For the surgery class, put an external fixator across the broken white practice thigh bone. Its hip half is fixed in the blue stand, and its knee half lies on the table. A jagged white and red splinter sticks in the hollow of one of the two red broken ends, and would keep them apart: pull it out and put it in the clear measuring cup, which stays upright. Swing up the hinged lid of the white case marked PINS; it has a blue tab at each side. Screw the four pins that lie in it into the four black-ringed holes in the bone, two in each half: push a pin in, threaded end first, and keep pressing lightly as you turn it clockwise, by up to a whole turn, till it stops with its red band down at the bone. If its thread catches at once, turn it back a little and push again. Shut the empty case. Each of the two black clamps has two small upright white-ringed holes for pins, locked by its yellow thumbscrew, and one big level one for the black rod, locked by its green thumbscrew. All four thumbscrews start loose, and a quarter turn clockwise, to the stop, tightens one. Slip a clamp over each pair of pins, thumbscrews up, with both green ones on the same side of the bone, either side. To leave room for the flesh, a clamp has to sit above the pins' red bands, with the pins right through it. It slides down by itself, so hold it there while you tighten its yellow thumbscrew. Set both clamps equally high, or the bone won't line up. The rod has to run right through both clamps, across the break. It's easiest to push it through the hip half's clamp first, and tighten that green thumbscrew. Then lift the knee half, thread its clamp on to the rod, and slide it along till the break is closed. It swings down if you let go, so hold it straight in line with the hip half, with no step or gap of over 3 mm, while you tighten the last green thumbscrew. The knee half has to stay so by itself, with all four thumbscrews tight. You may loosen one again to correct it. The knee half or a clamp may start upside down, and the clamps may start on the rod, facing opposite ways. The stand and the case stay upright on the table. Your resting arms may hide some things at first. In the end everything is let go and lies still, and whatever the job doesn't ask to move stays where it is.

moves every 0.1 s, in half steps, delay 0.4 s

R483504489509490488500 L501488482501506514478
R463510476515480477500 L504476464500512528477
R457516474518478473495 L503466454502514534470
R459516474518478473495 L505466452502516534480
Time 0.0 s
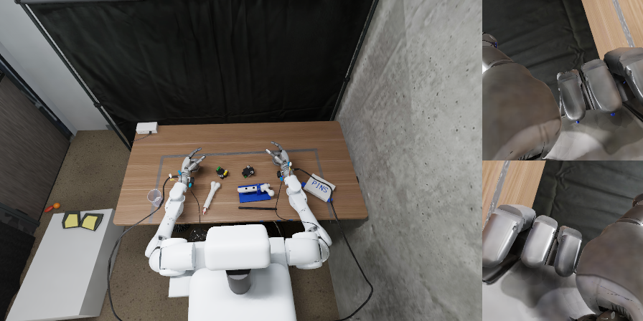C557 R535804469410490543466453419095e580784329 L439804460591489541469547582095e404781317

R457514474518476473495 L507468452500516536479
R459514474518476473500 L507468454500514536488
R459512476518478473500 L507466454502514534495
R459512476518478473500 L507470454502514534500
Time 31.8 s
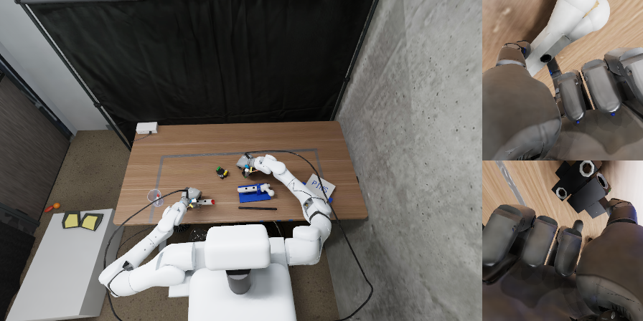C557 R499831446514599509553500415040e580766355 L433837399496600502495498600025e378758286

R502518498 L502510500
R502514498 L502506498500500500522
R500508498 L502502500500500500522
L502502500500500498517
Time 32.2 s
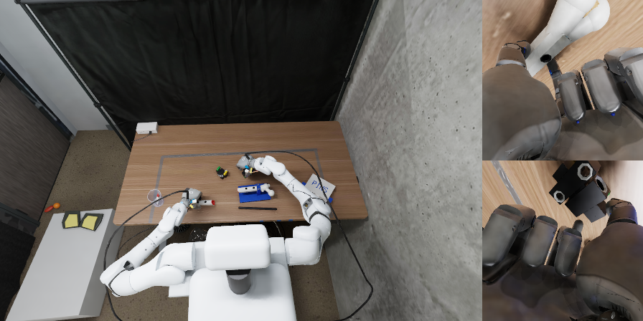C557 R499834446514599509553500415040e580767355 L433840399496600502495498600025e379759286

hold
L502502498
hold
hold
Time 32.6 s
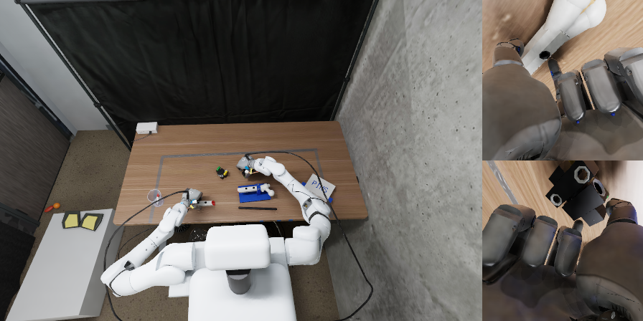C557 R499835446514599508553500415040e579767354 L434840399496600503496497600042e379759286

R500500500500500500461
R500500500500500500461
R500500500500500500483
R500500500500500500483
R500500500500500500483
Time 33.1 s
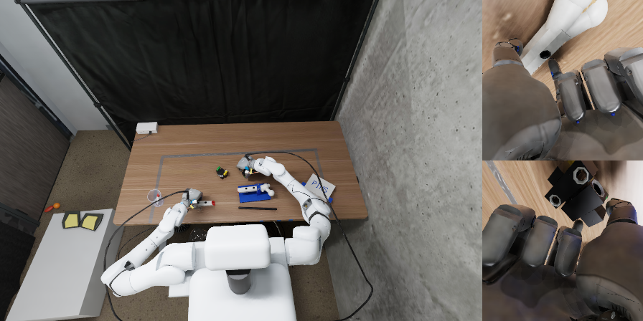C557 R499835445514599508553500415020e579767354 L434840399497600502496497600042e379759286

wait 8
R500474500 L500472500
R500446500 L500446500
R494432504497502510490 L503438510501498490500
R490434507495506518490 L507448514499496480500
R492452506491510522490 L505460520500494472500
R488462501487512525490 L505470524500492468500
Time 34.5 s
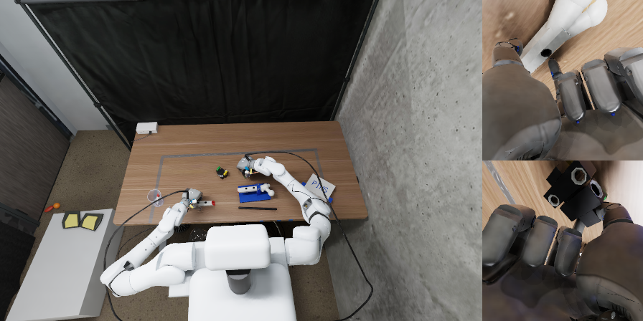C557 R499833444515599507553498415020e580767354 L434836398497600502495498600042e378758286

R486470499484514529490 L505478526498490466500
R486472499484514531490 L506478528498490464500
R484474497482514531490 L506476530498490462500
R484474497482514531490 L506476530498488462500
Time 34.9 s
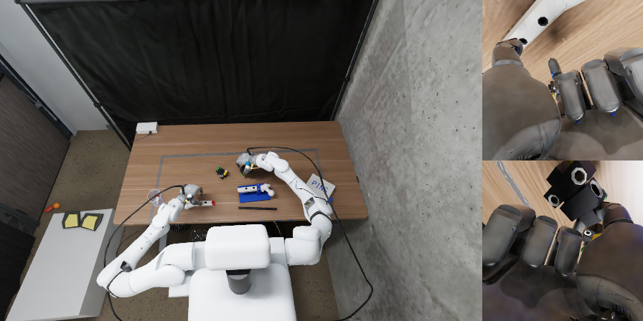C557 R496823444500600499549499413020e581766354 L437828401517599501492501600042e378757285

R484472499482516531490 L506478530498488464500
R484472499482516531490 L508478531498490462500
R484472497484514531490 L510478529498490462500
R484474497484514533490 L510482529498490462500
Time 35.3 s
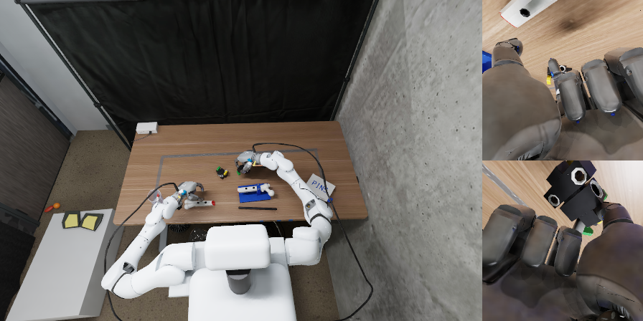C557 R492817442478597488541498409020e581769352 L440823406543590500486507599042e381762284

R484474497482514533490 L513482527498490462500
R484476495482514531490 L513482527496490462500
R482474495482514531490 L515480527496492462500
R482474495482514533490 L515480527498492462500
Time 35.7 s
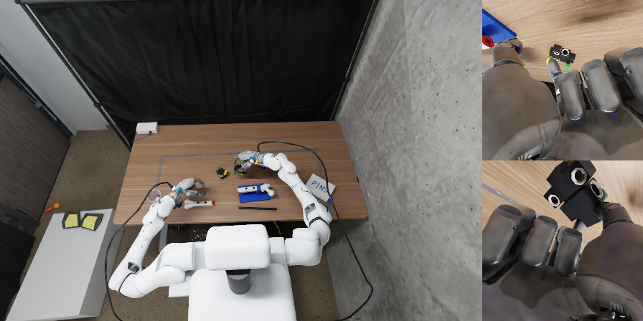C557 R487812441455587479533494406020e580772348 L442818411566575503482513597042e385768286

R480472495482514533490 L515482527498490462500
R482474495482514531490 L517484525496492460500
R482474495482514531490 L519482525496492460500
R480470493484514533490 L517482525496492462500
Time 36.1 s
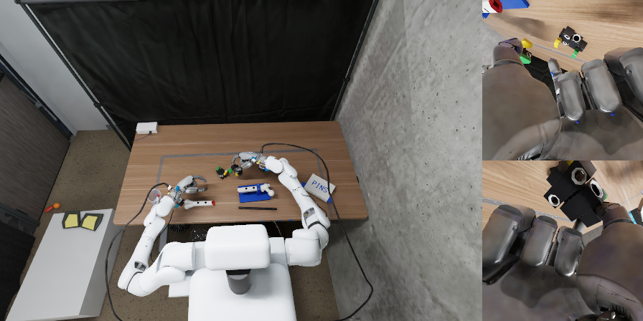C557 R483807439435571474526488404020e579776344 L445814416584554506480520596042e391774288

R480472493482514533490 L519482525496492462500
R480472491482514533490 L519482525496492462500
R480472493482514533490 L519480525498492460500
R480472493482514533490 L519480525498490460500
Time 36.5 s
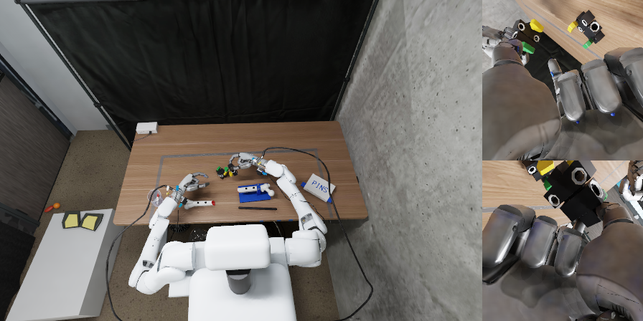C557 R479802438419552473520481404020e575781338 L447810421595528511481528594042e398780291

R482474493484512529490 L515490515497494478500
R486476493487510525490 L510498505498500494500
R490480495489508521490
R494486498495506512490
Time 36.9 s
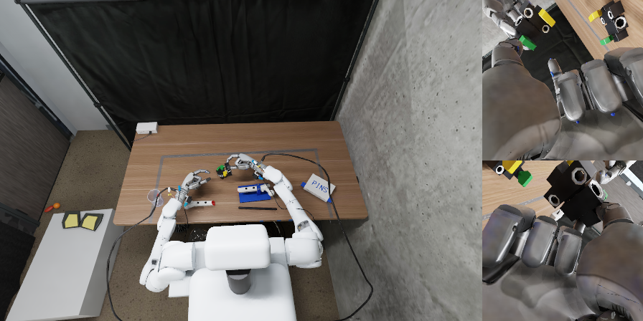C557 R475797437407528476516472405020e571786332 L450805426598501517483535592042e405785293

R496486500495506510490
R496482500495506512490
R492482498493506516490
R492484498493506516490
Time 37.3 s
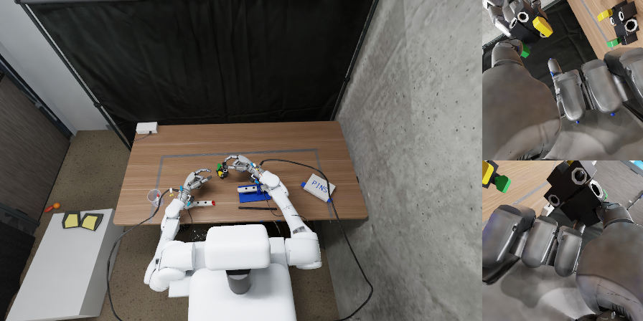C557 R472794436403514480515467407020e567789327 L451805427598498518484536592042e408786294

R494486498493504512490
R498490500498502506490
R502490502
R504492504
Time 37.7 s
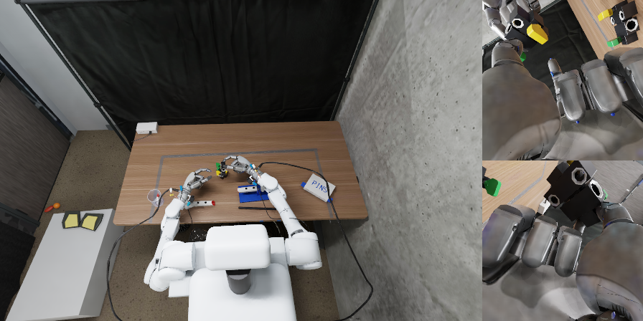C557 R471792435402504483514464408020e565790325 L451805427598498518484536592042e408786294

R504494504
R504494502
R504494502
R502494502
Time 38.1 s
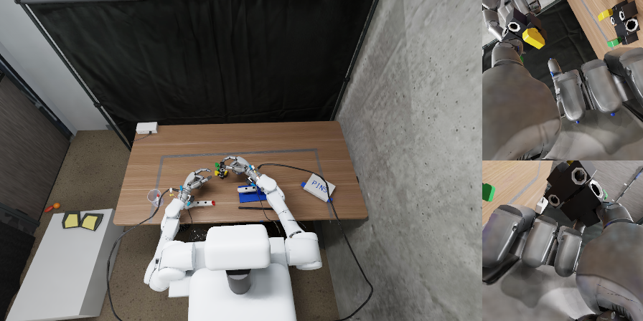C557 R470792435401502483515463408020e563791324 L451805427598498518484536592042e408786294

R502494502
hold
hold
hold
hold
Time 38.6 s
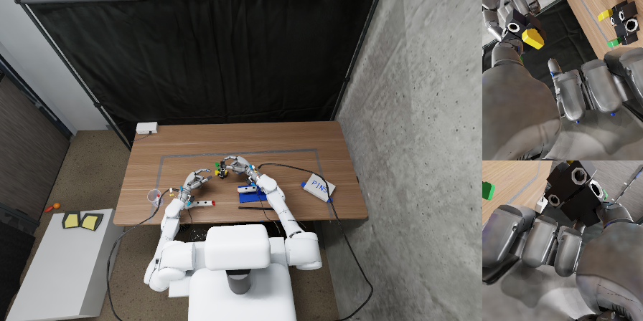C557 R470791435401501484514463408020e563791324 L451805427598498518484536592042e408786294

hold
L504480508
L509460519500502500500
L511444525504504498500
L509442527
L513450523502502498500
L517454521
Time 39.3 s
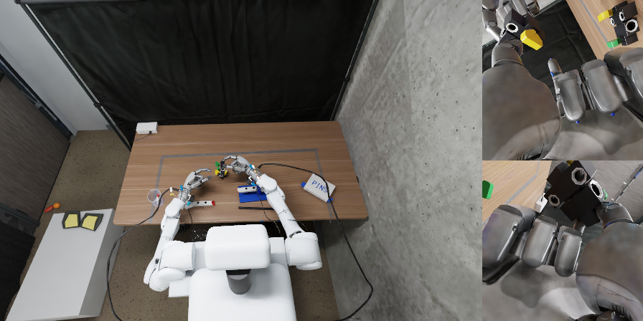C557 R470791435401501484515463408020e563791324 L452803428599498517485537592042e407786295

L521470513
L522482507
L522494503502502500500
L520496503
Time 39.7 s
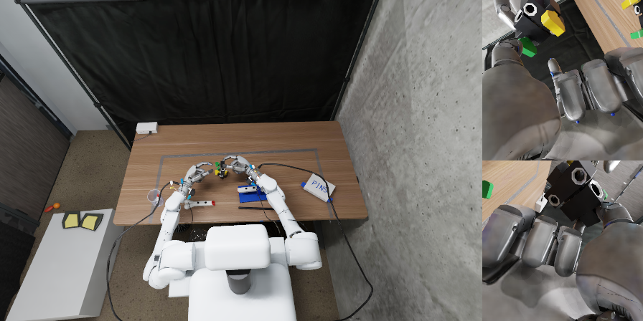C557 R470791435401501484515463408020e563791324 L455794433599497515487537592042e406786298

L518496503
L516498503
L516496503
L512496501
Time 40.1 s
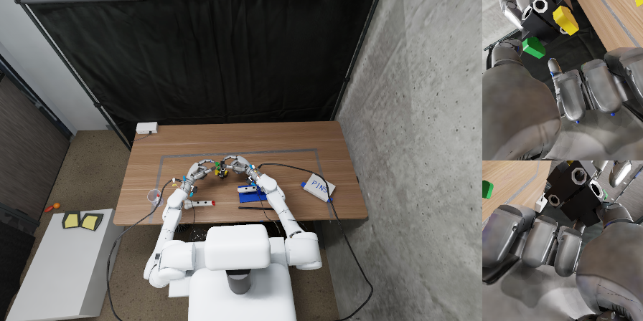C557 R470791435401501484515463408020e563791324 L459792434599497514488536593042e407786299

L508496500500500500460
L504496500500500500460
L502496500500500500476
L502498500500500500476
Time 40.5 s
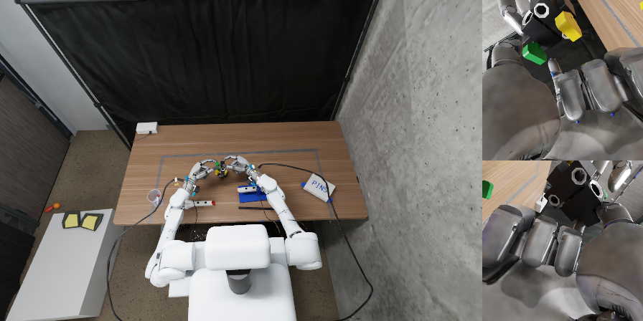C557 R470791435401501484515463408020e563791324 L461792434599497514488536593042e408786299

L500498500502500500476
hold
hold
hold
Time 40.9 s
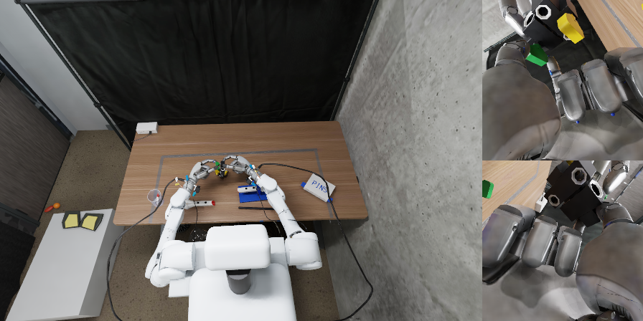C557 R471791435401501484514463408020e563791324 L461792434599497514488536592027e408787299

hold
R498502498500500500522
R498502498500500500522
R498502498500500500517
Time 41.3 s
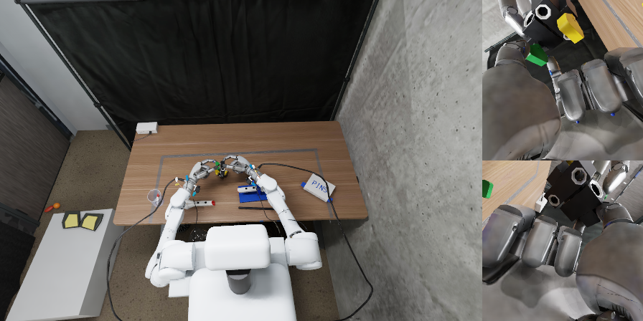C557 R471791435401501484514463408020e563791324 L461792434599497514487535593027e408787299

hold
hold
hold
hold
hold
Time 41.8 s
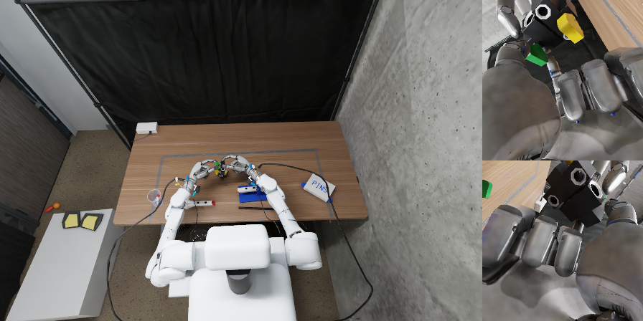C557 R470790435401501484515464408036e564791324 L461792434599497514488535593027e408787299

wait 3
R528500506
R554500509
R575504512500504496500 L496514504497500516490
R580506510500504494500 L492528508496500532490
R578510496505506486500 L488526507496498534490
R579514490507510478500 L492520508498500530490
R571516484507510478500 L496518504499500526490
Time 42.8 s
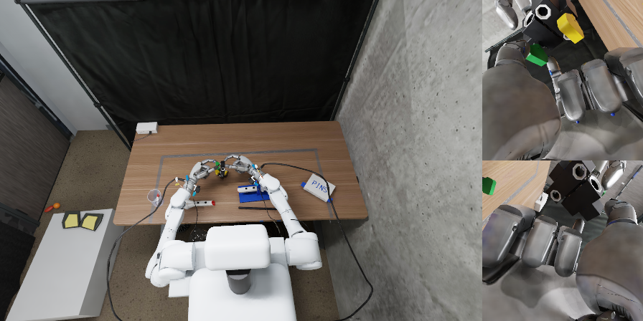C557 R480791436401502484514464408036e569790322 L461794435599505514485536592027e406785300

R569516482507510478500 L494518506497500526490
R571518480507510476500 L494520506496500528490
R569516480507510476500 L494518506499500526490
R571516480507510476500 L496518506499500524490
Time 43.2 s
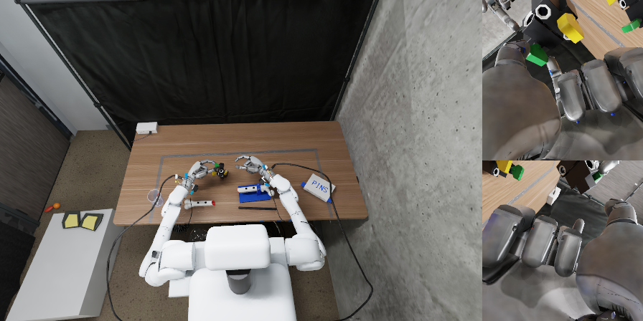C557 R492793434402514489506466406036e577789317 L459799436596523515477533592027e402783300

R573516480507510476500 L496520506497500526490
R571518482507510476500 L496518506497500526490
R569518480507510476500 L496516506499500526490
R571518478507510474500 L496520506498500528490
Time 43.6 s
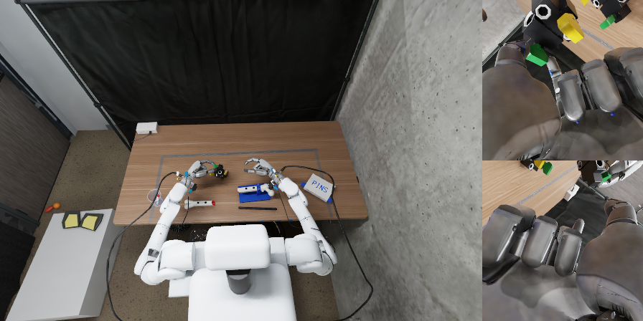C557 R504796431405530497494472404036e586786309 L457803437590541515471530591027e398780302

R569516480507510476500 L496520506499500526490
R569516480507510476500 L498518506499500526490
R571518478507510476500 L496520506497500526490
R569516480507510476500 L498518504497500524490
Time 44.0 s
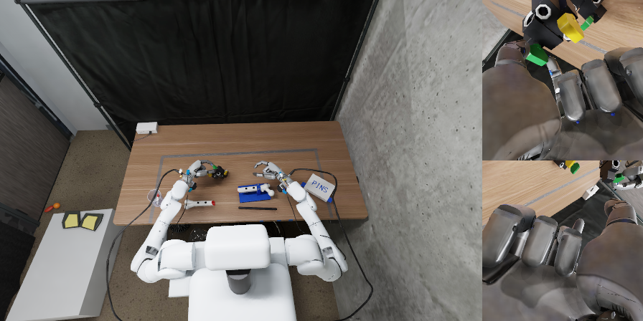C557 R518800427411545506483479404036e593782301 L455808438580558514465526590027e395778304

R569518478507510476500 L498520506499500526490
R571518478507510476500 L498522506498500528490
R567518478505508476500 L500520504497500526490
R567516478505510476500 L500518504497500524490
